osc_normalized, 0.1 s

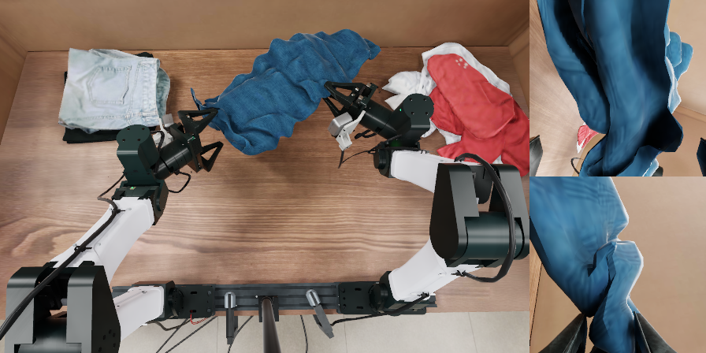R 447 -122 230, 56 83 4, 10 -11 99, 27. L 371 132 197, 67 -70 -25, 35 0 93, 95. Camera 62 27 790, 31 -1 -95, -2 -100 0

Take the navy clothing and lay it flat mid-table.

[0.000, 0.000, 0.000, 0.000, 0.000, 0.000, 1.00, 0.006, -0.009, -0.004, 0.000, 0.000, 0.000, -1.00]
